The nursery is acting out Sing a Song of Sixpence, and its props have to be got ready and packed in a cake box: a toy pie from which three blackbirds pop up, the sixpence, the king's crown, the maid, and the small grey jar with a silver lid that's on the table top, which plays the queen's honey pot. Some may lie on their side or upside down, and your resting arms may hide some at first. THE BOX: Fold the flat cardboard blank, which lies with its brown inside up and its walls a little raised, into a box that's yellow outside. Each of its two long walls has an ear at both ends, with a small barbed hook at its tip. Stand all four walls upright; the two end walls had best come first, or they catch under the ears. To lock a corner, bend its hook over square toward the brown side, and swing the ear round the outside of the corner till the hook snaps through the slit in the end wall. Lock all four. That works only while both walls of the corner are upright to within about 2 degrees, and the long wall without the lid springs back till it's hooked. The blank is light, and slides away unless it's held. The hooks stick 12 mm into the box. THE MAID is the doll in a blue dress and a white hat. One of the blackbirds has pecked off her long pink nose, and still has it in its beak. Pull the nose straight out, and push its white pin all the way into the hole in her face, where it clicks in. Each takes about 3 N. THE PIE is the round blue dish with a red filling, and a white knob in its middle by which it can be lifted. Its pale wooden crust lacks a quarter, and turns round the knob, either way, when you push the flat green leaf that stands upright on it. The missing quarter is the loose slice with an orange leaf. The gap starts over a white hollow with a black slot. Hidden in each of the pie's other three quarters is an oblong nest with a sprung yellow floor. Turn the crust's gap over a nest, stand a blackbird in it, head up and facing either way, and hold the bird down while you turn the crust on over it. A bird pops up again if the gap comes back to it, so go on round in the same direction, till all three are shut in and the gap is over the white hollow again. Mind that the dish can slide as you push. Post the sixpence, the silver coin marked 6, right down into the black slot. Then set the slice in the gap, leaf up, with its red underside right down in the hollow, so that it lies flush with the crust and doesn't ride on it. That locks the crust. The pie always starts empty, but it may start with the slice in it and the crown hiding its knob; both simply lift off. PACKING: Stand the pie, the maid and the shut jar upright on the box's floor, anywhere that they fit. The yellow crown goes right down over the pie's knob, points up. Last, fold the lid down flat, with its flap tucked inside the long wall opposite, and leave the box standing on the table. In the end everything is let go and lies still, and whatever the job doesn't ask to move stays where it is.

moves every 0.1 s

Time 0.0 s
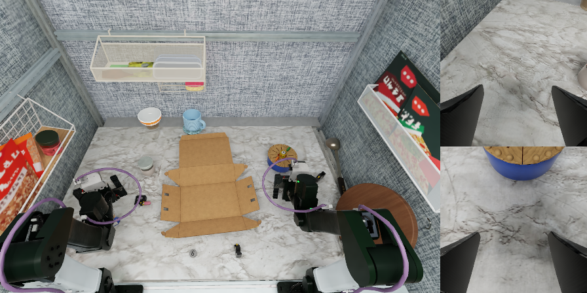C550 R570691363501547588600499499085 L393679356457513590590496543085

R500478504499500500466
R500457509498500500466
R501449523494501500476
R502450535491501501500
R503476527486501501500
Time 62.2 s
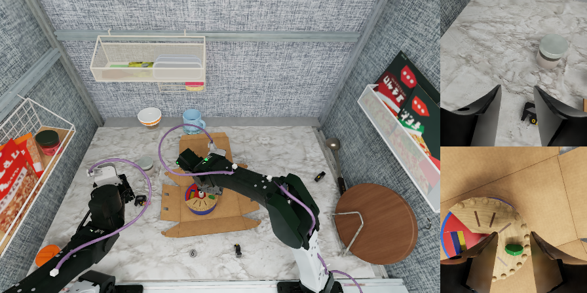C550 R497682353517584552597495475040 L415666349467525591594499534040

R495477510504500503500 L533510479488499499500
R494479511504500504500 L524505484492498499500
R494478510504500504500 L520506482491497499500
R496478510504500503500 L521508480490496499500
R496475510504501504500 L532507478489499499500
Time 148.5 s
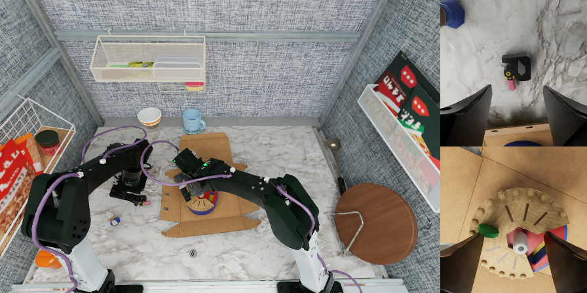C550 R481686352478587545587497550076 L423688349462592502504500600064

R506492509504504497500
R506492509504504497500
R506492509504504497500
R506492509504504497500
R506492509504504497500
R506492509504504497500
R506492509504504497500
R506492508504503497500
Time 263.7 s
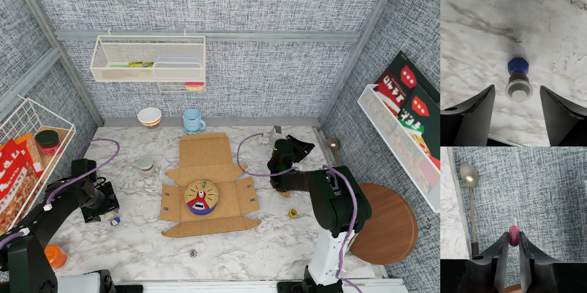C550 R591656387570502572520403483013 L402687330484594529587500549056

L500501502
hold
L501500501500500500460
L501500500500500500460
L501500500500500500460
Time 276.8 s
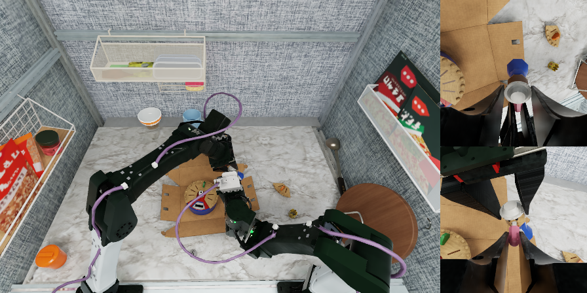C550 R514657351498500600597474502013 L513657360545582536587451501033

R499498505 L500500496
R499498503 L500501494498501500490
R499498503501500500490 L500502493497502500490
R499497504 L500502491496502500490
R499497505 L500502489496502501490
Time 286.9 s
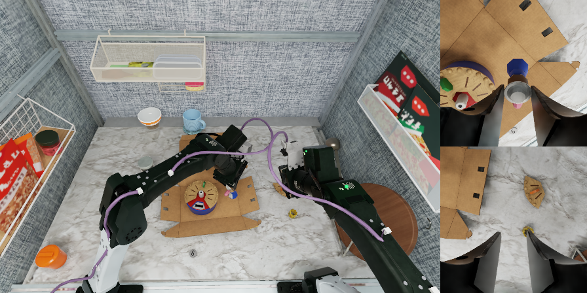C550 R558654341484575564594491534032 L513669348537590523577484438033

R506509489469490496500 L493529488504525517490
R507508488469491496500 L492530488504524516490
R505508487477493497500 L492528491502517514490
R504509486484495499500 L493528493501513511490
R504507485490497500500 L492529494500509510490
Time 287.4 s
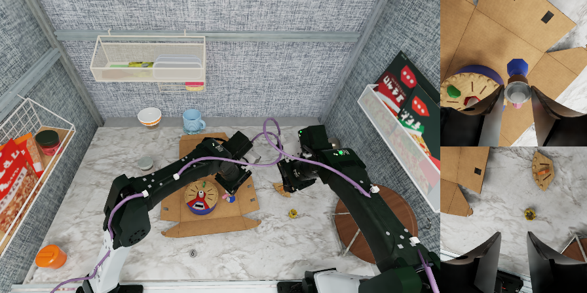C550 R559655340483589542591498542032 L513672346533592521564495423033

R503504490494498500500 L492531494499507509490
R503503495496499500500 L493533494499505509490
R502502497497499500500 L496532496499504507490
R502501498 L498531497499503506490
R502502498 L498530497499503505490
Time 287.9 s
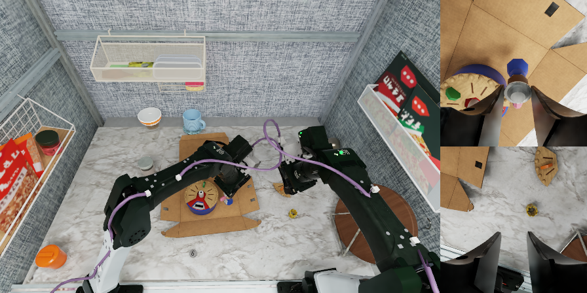C550 R559656338483590540591499542032 L512676345531593520561497421033

R502501498 L498528497499503505490
R502501499 L498525497499502505490
R502501499 L498522497499502505490
R502501499 L498521497499502505490
R502501499 L497521497499502505490
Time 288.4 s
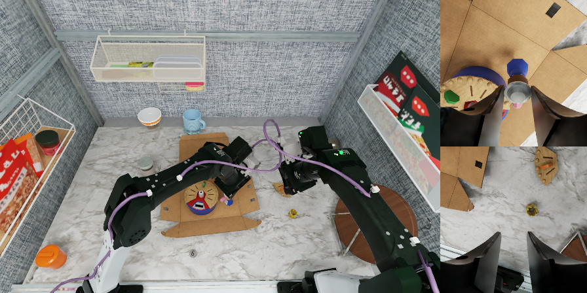C550 R559656338483590539591499542032 L512677345531593520561497421033

R502501499 L497521496499502505490
R502502499 L497521496499502505490
R501503499 L497521496499502506490
R501503499 L497521496499502506490
L497521496499502506490
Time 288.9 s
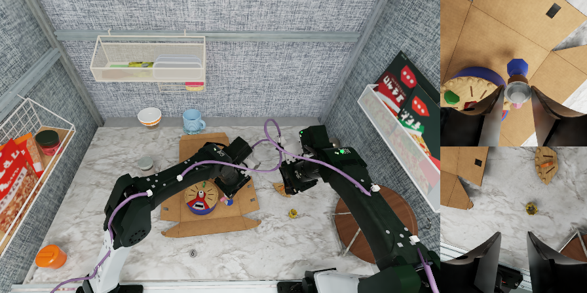C550 R559656338483591538590499543032 L512677345531593521561497421033

L497521496499502505490
L497521496498502505490
L497521496498502505490
L496521496498502506490
L496521496499502506490
L496520497499502506490
L496520496499502505490
L496520496498502505490
L496520496498502505490
L496520496498502505490
L496520496499502506490
L496520497499502506490
L496519496499502505490
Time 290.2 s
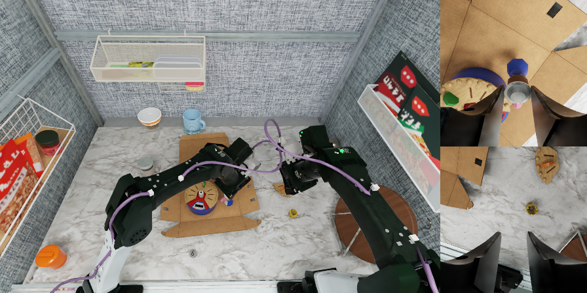C550 R560656338482591538590500543032 L512679345530593520561497421033

L497516496499502504490
L497514496499502504490
L498512497499501504490
L498512497499501503490
L498512497499501503490
L498512497499501503490
L498512497499501503490
L498512497499501503490
L498511497499501503490
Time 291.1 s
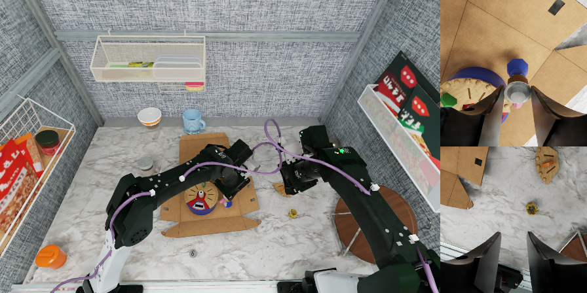C550 R560656338482591538590500543032 L511681345529594519560498420033

L499510498500501503490
L499505499
hold
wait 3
L499503500499500501490
L500504500499500502490
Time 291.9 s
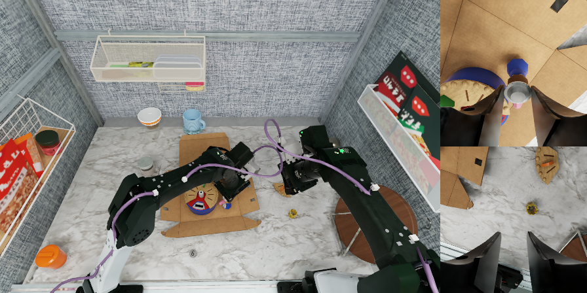C550 R560656338482591538590500543032 L511683344527594519560499420033

L500507500
L500508500
L501504500
L501504501
L501507501
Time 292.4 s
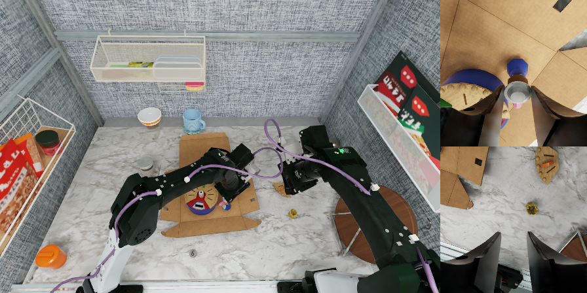C550 R560656338482591538590500543032 L511685344526595518560499420033

L501507500
L500505500
L501503500
hold
hold
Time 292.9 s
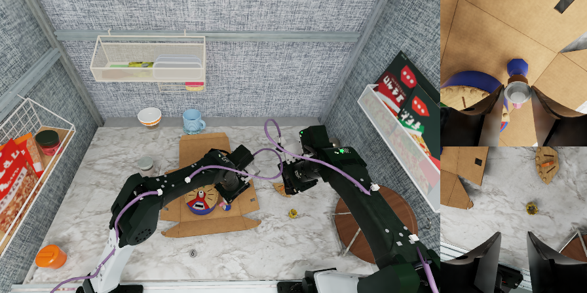C550 R560656338482591538590500543032 L511686344526595518560499420033

hold
hold
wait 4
L500499500500500500514
L500499500500500500514
L499491500500500500513
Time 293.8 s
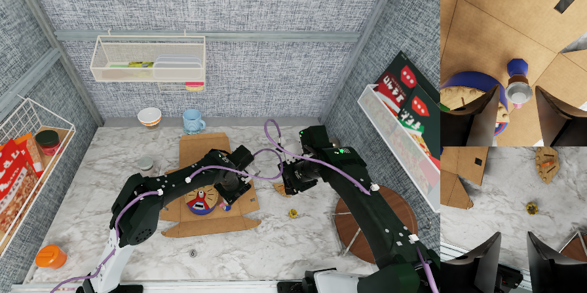C550 R560656338482591538590500543032 L511686344526595518560499420045

L498483499
L497475498
L497467498
L492463487498501502500
L485462475496502504500
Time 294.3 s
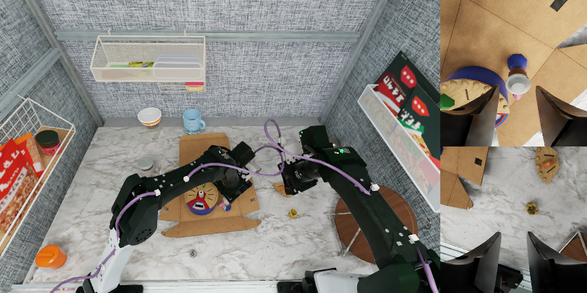C550 R560656338482591538590500543032 L511682343524596517560499420045

L484469475496502504500
L481467469495503504500
L479463465496503503500
L475462459494504504500
L471467452493506507500
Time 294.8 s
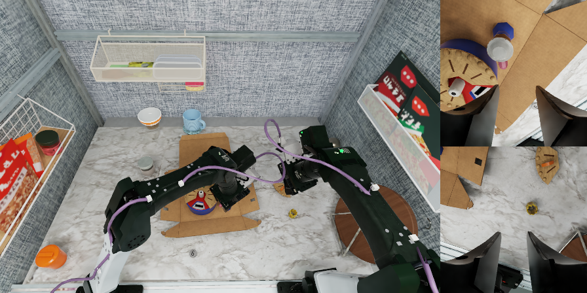C550 R560656338482591538590500543032 L506676333518598510556498417045

L469473450493507509500
L472481458493507508500
L470488460494509510500
L470492463494511510500
L468499462495515512500
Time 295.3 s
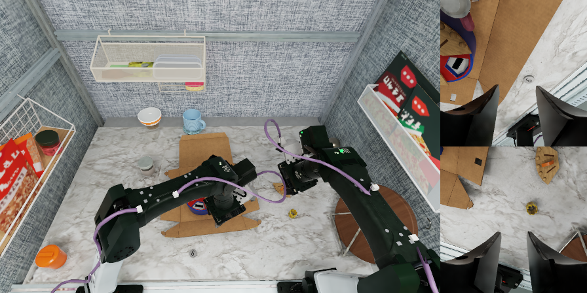C550 R560656338482591538590500543032 L498676318507600501547498412045

L468502463495518513500
L470507467497520513500
L471510472498520514500
L472511477499520513500
L477509482500518511500
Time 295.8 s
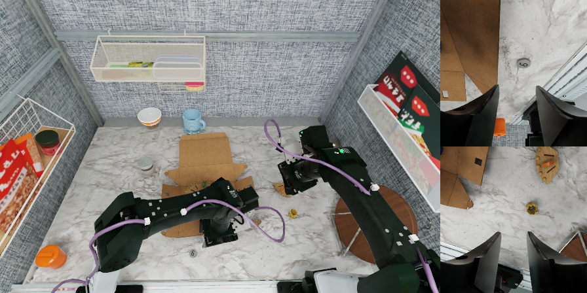C550 R560656338482591538590500543032 L489684305488599496524499403045

L480507487500515508500
L487501493500510505500
L489499495500508504500
L490498496500508504500
L488500494500507505500
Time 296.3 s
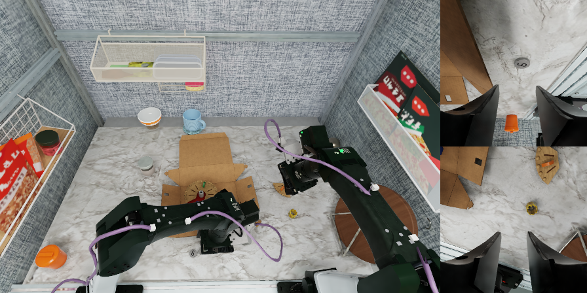C550 R560656338482591538590500543032 L487688303482598498511500401045

L488501493500507505500
L488501493499506505500
L489501494499506505500
L489500494499505505500
L489500495499505505500
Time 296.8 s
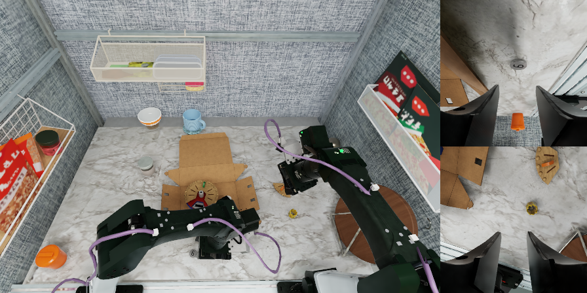C550 R560656338482591538590500543032 L485690300478598499504500400045

L490499496499503504500
L491497497499502504500
L492496498499501503500
L492496498499501503500
L492496498499501503500
L492496498499501503500
L491496498499500503500
L491496497499500504500
L491495497499500504500
L491495498499500503500
L491495498499500503500
L491495498499500503500
L492495498499500503500
L492495498499500503500
L492495498499500503500
L492495498499500503500
L492495498499500503500
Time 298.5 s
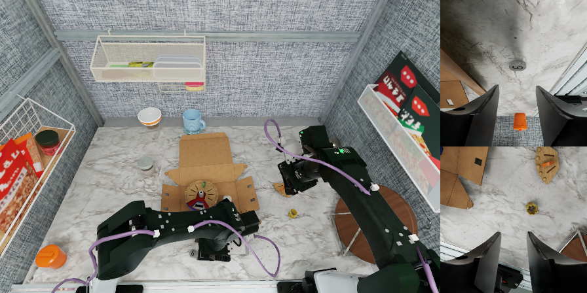C550 R560656338482591538590500543032 L485691300478597500502500400045

L492495498499500503500
L493495498
L495496499
L498497499
L499497500
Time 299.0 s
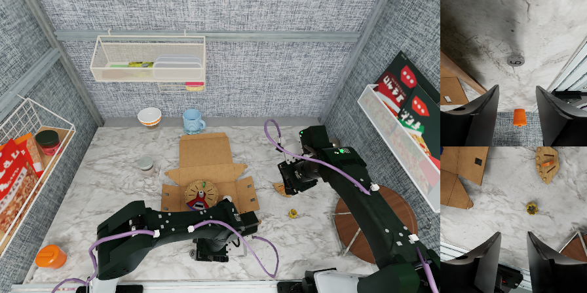C550 R560656338482591538590500543032 L483691299475597499502499400045

L500498500
L500498500
L500498500
L500506501501500500494
L499514501501500499494
L500514502501500499495
L503517503
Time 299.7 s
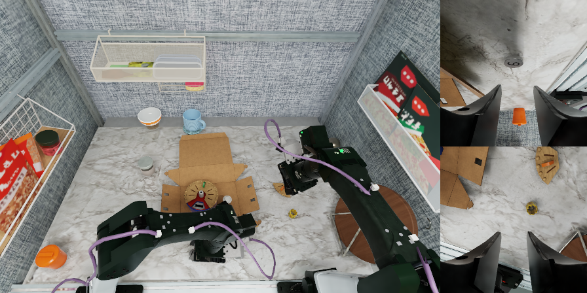C550 R560656338482591538590500543032 L480693299473596499502499400040

L507516504501500497500
L507518504501500497500
L506517504
L505517504
L505516503
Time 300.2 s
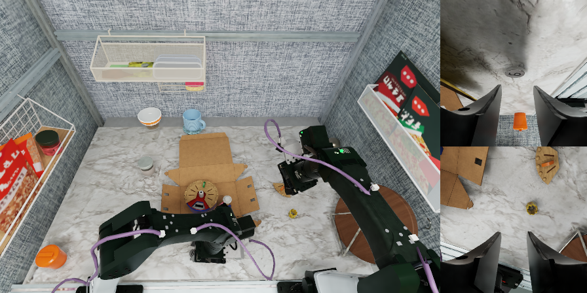C550 R560656338482591538590500543032 L481696299474597499501500400039

L504514503
L505515503
L505515503
L504513503
L504511503
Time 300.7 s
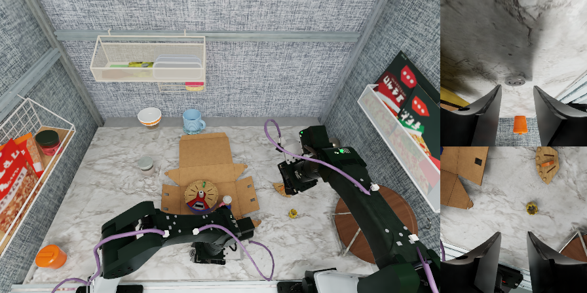C550 R560656338482591538590500543032 L481699299474597499501500400039

L504508503
L504507503
L504507503
L504507503
L503507503
L503507503
L503507503
L503507503
L503507503
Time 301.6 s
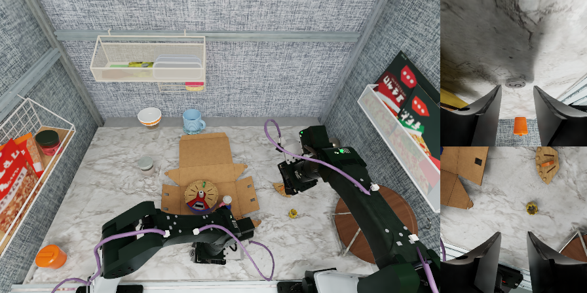C550 R560656338482591538590500543032 L481700299475597500501500400039

L503506502
L502503501
L502501501
hold
L501500501500500500460
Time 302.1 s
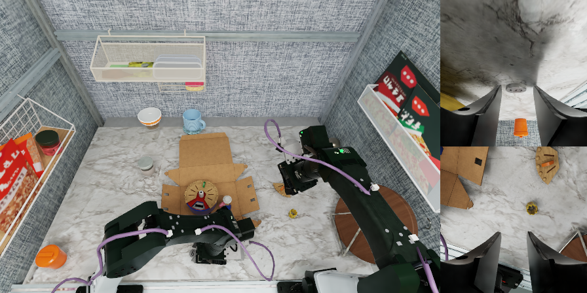C550 R560656338482591538590500543032 L482701299475597500501500400032

L501500500500500500460
L501500500500500500475
L501500500500499499475
L501500501500499499475
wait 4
L501491500
L501483500
L501474501
L502466503501498498490
L505458508504494494490
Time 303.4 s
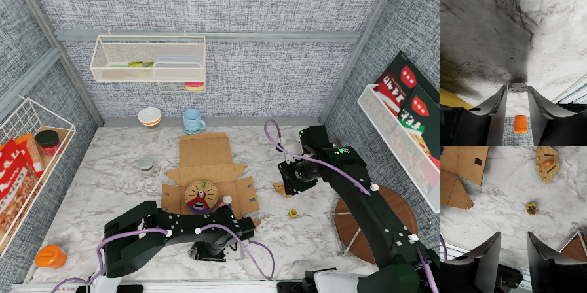C550 R560656338482591538590500543032 L481699300473596499501499400025

L507454513507490490490
L507451518510486487490
L507451522513482485490
L508453524514480484490
L509454525515479484490
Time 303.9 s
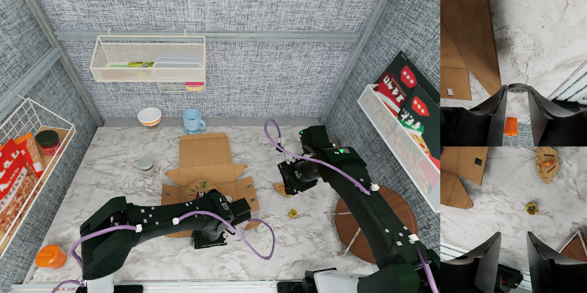C550 R560656338482591538590500543032 L483686306486599506518509402025

L510456525515479483490
L511457526516479482490
L510461525516478482490
L511464526517478480490
L513468527518478479490
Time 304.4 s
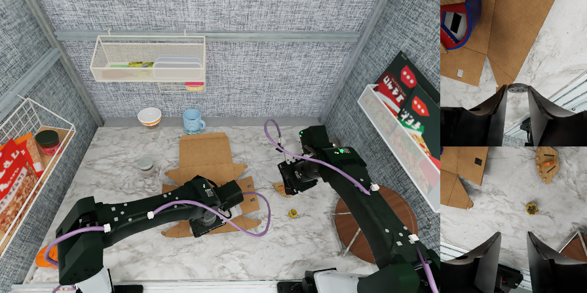C550 R560656338482591538590500543032 L483676314498598519542518411025

L512472527518478479490
L509478526518478479490
L508483526517478480490
L508486526518478479490
L510485527519479478490
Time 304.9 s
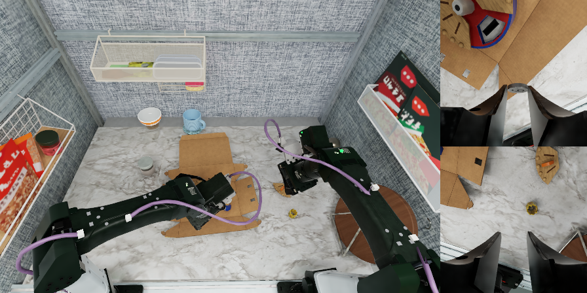C550 R560656338482591538590500543032 L483674321508593536565522427025

L510487527520479478490
L510486529521478477490
L511488530521478476490
L510489530521478476490
L511488531522478475490
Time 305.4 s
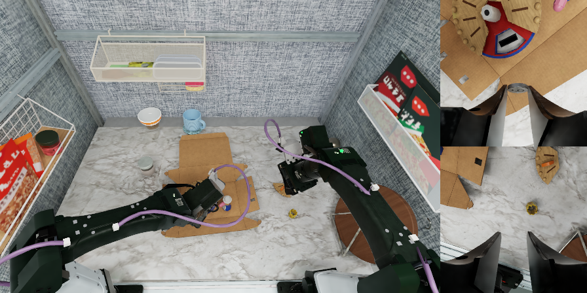C550 R560656338482591538590500543032 L482677326513583554582521447025

L511486531522478475490
L511485532523477474490
L511484532523477474490
L510483532523478475490
L510483530522479475490
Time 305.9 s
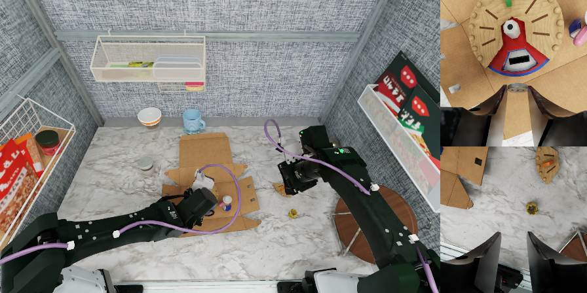C550 R560656338482591538590500543032 L481681333512570571594514470025

L511483526519483478490
L511484522516487481490
L511485519513490484490
L510488515510492488490
L508492512508494491490
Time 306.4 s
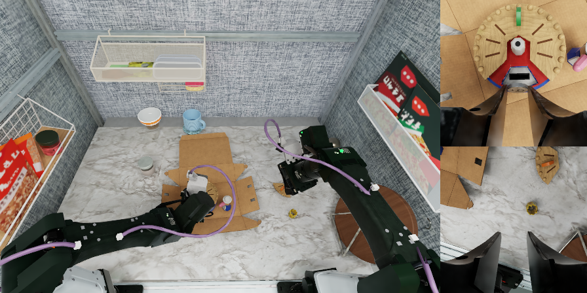C550 R560656338482591538590500543032 L482682337512560579598505481025

L507496510506495493490
L505499508505496494490
L505496508505497494490
L506493508505497494490
L506490508505497494490
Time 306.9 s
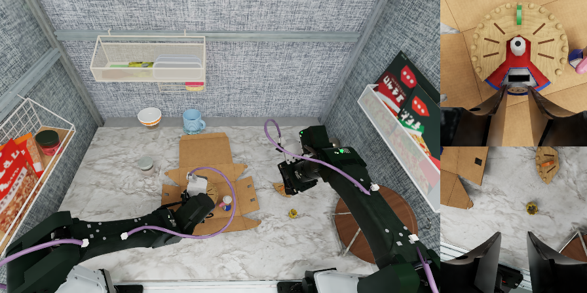C550 R560656338482591538590500543032 L482684337512559580598504482025

L507489507505497494490
L506490507505497495490
L505490507505497495490
L505490507505497495490
L504490507504497495490
L504491507504497495490
L504491507504497495490
L505491506504497495490
L505491506504497495490
L505491506504497495490
L505491507504497495490
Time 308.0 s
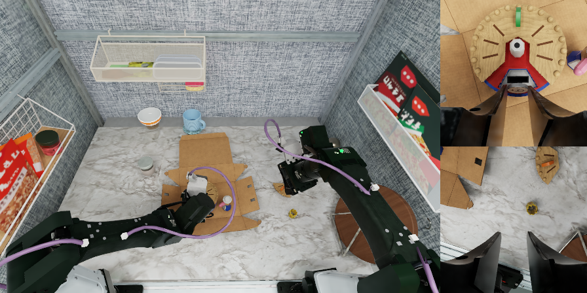C550 R560656338482591538590500543032 L483683338513558580598503482025

L505491507504497495490
L504491506504497496490
L504492505504498496490
L504492505503498496490
L503493505503498496490
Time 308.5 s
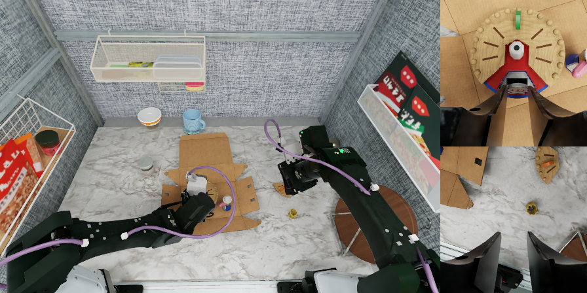C550 R560656338482591538590500543032 L483683338513557581599502483025

L503493505503498497490
L503493504503498497490
L503493504503498497490
L503493505503498497490
L503493505503498497490
L503493505503498497490
L503493504503498497490
L503493505503498497490
L503494504503498497490
L503494504502499497490
L503494503502499497490
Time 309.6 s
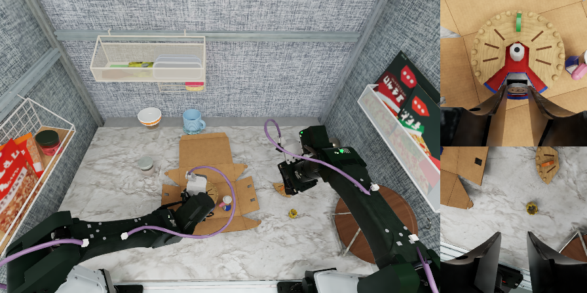C550 R560656338482591538590500543032 L483682339512556582599502484025

L502495503502499498490
L503495503502499498490
L502497504502500498490
L501500505502500498490
L501503505503501498490
L501505505502501498490
L501506504
L503504504502501498490
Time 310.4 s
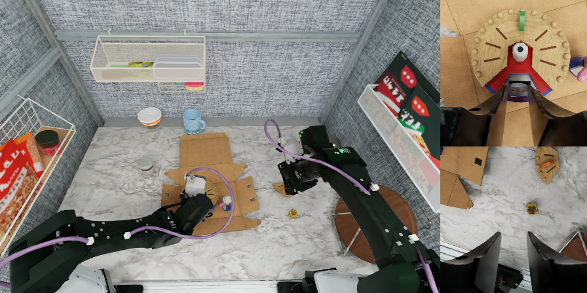C550 R560656338482591538590500543032 L482685339512555582599501485025

L505504503502502498490
L505505502
L505505502
L503507501
L502508500
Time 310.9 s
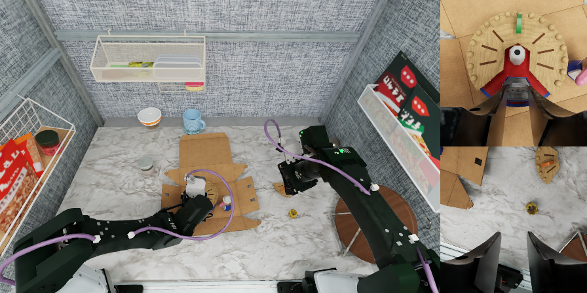C550 R560656338482591538590500543032 L483686340514553584599499484025

L500509499
L499509498
L499510498498502502490
L499510498498502503490
L499507499498502502490
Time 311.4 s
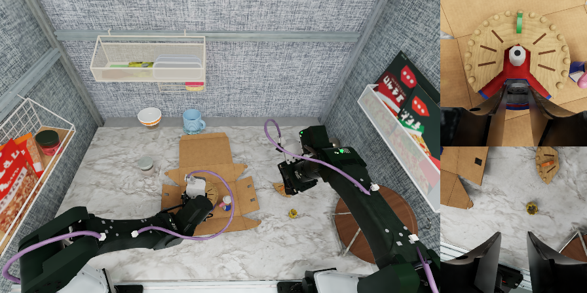C550 R560656338482591538590500543032 L483687341514553584599498485025

L500505500
L501505501
L501505503
L501504504
L501504504500502501490
L501504504502501500490
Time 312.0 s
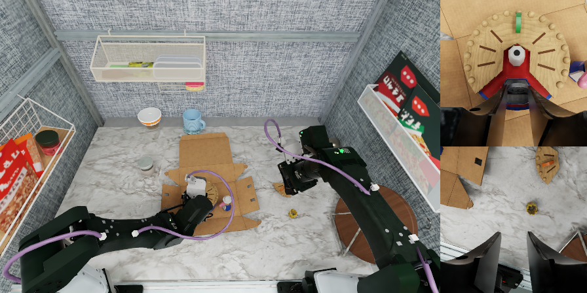C550 R560656338482591538590500543032 L484688341514553584599499484025

L501504503504501500490
L500504501506501499490
L500503500507501500490
L499503499508500500490
L498503500508500501490
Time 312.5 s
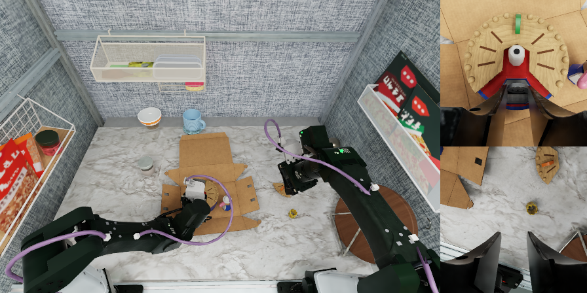C550 R560656338482591538590500543032 L484687342516546587599498483025

L498503499508499500490
L498504499509499500490
L497504498509499500490
L497504497510500500490
L497504497509500500490
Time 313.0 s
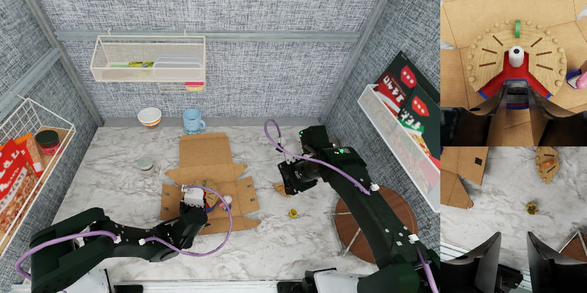C550 R560656338482591538590500543032 L484687341516534593599498484025

L497504497506500501490
L497505498503500502490
L497506498
L497506498
L497506498
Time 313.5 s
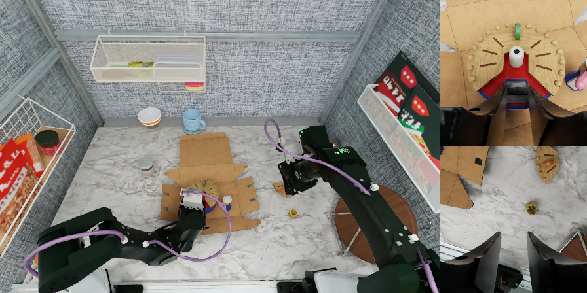C550 R560656338482591538590500543032 L484686341516529594599497484025

L497506498
L497506498
L497506498
L497506498
L497506498
L497506498
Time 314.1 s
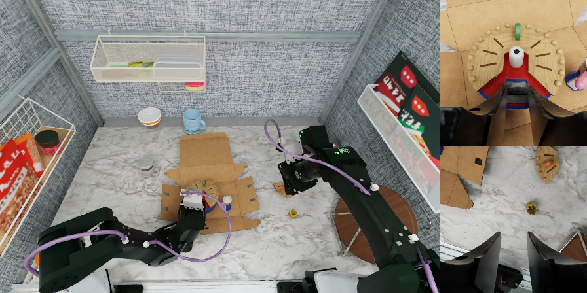C550 R560656338482591538590500543032 L484686341516529594599498484025

L497506498
L498506498
L497506498
L497505498499500503514
L497505497498500503505
L497500496498500503505
L497495493498501502500
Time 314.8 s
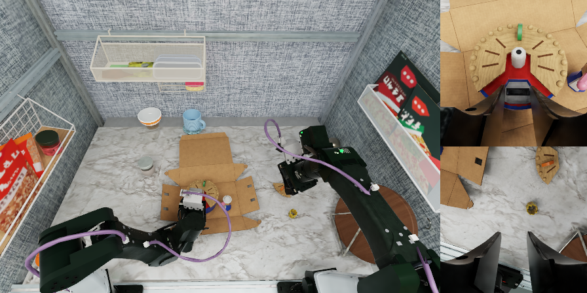C550 R560656338482591538590500543032 L483686341515528595599498485031

L498489491498501502500
L498482489498501502500
L499476488
L501471490
L503475494501500497500
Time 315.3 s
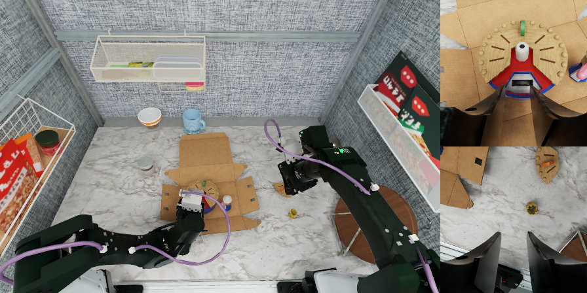C550 R560656338482591538590500543032 L481683337515532594599503484031

L504481497501500496500
L506485500501500496500
L508485501501500495500
L509483501502500494500
L509482502502500494500
